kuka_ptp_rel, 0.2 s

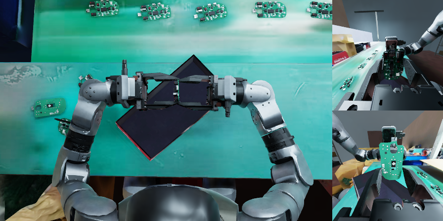R joints -27 -33 24 9 45 -8 67, 247 -7 150, 3 99 13, 100 -3 -1, 43. L joints -26 34 -13 -3 -40 6 -69, 247 8 182, 1 -99 11, -100 -1 -2, 43. Camera 154 -2 849, 8 4 -100, 0 -100 -4

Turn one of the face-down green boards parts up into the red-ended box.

R: PTP_REL {A1 0.03, A2 -0.04, A3 0.03, A4 -0.05, A5 0.02, A6 -0.01, A7 -0.14}
R: GRIP(65.4)
L: PTP_REL {A1 -0.29, A2 -0.02, A3 -0.25, A4 -0.38, A5 0.23, A6 0.10, A7 0.01}
L: GRIP(32.4)
